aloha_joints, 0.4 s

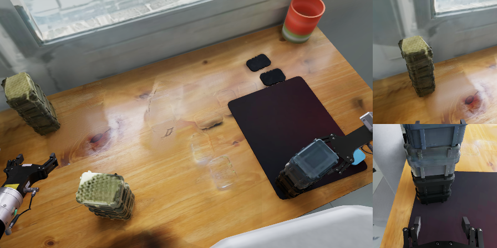R joints 84 68 -145 -59 77 -57 80, 278 -374 32, -10 85 -52, 99 12 0, 71. L joints 8 28 -18 -116 -14 54 -29, 469 336 124, 80 -21 -57, -26 -96 -1, 71. Camera 110 73 799, 44 -14 -88, -31 -95 0
[0.148, 0.492, -0.319, -2.023, -0.248, 0.951, -0.505, 1.00, 1.467, 1.187, -2.525, -1.032, 1.350, -0.990, 1.389, 1.00]

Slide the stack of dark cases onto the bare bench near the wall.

[0.148, 0.492, -0.319, -2.023, -0.248, 0.951, -0.505, 1.00, 1.470, 1.148, -2.580, -1.035, 1.394, -1.040, 1.390, 1.00]
